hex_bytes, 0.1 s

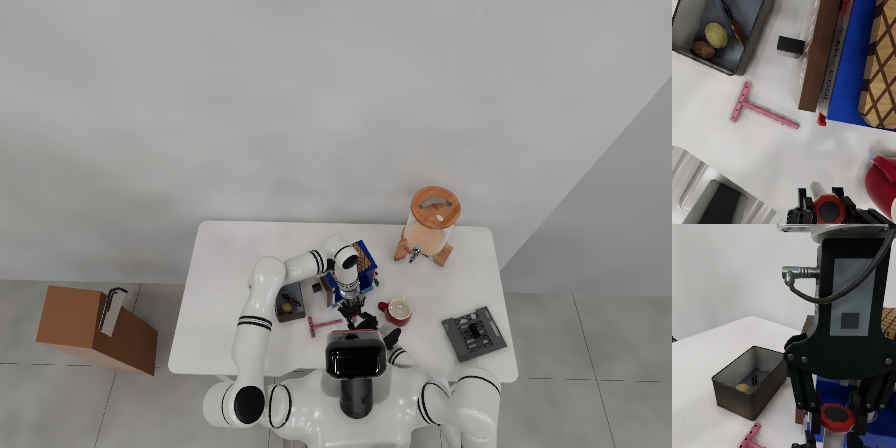R 60 1257 381, -53 51 68, 80 1 60, 33. L 54 1225 389, 12 98 -16, 80 0 60, 30. Camera 1396, 0 87 50, 100 0 0

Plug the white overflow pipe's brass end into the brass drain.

800800800800800800754800800800800800800FFF
